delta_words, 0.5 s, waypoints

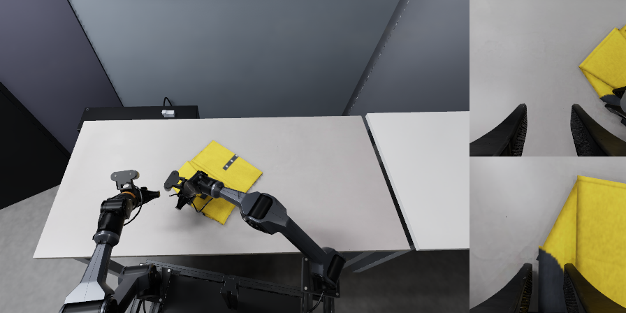R -218 994 453, -43 88 18, 40 1 92, 26. L -339 842 392, -10 79 61, 99 0 15, 36. Camera 1013, 0 84 54, 100 1 0

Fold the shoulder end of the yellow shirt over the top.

R left 2 down 5 tipaway 0 close 1 L right 0 tipaway 0 open 1
